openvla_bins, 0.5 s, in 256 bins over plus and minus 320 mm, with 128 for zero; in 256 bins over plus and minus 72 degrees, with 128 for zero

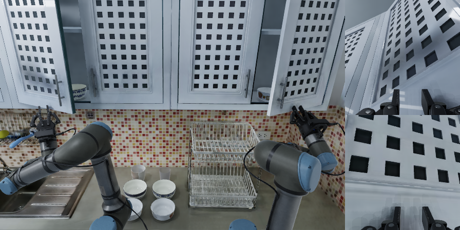R 631 -33 1193, -7 -78 62, 100 -3 7, 31. L -647 -34 1187, -22 -96 17, 91 -14 38, 31. Camera 1057, 0 -93 -37

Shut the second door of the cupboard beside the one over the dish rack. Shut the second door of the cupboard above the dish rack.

123 124 138 122 123 126 91 133 124 138 122 135 128 90
